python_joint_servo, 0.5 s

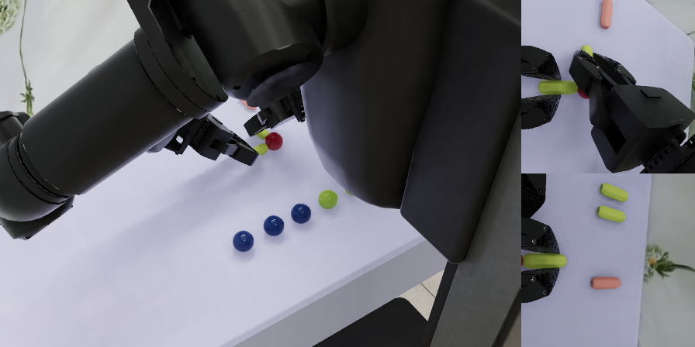R joints -3 -14 37 -112 -56 49 -60, 393 -29 16, 59 4 -81, 7 -100 0, 17. L joints -33 49 -68 -108 24 29 -29, 339 19 19, 7 -69 -72, -99 -10 0, 17. Camera -402 466 823, 60 -38 -70, -53 -85 0
right.servo_j([-0.060, -0.243, 0.648, -1.954, -0.976, 0.854, -1.049])
right.gripper.move(0.017)
left.servo_j([-0.575, 0.861, -1.190, -1.893, 0.420, 0.504, -0.506])
left.gripper.move(0.017)

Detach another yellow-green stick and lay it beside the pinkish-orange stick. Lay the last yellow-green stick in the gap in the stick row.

right.servo_j([-0.070, -0.334, 0.639, -2.003, -1.068, 0.838, -1.068])
right.gripper.move(0.007)
left.servo_j([-0.573, 0.861, -1.190, -1.893, 0.420, 0.500, -0.505])
left.gripper.move(0.007)
